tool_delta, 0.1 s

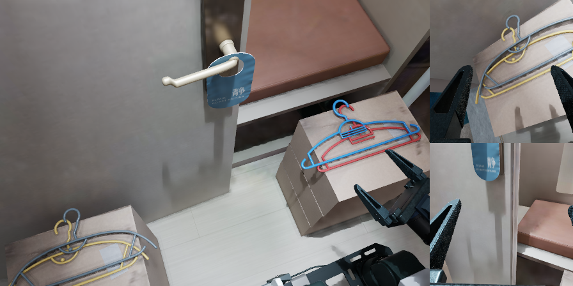R 295 625 229, -69 -18 71, 70 8 70, 97. L -293 754 24, -30 56 77, 87 49 -2, 71. Camera 1119, 0 91 42, 100 0 0

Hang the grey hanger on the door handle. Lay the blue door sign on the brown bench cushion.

R519499524506502502498 L504490519492493510494
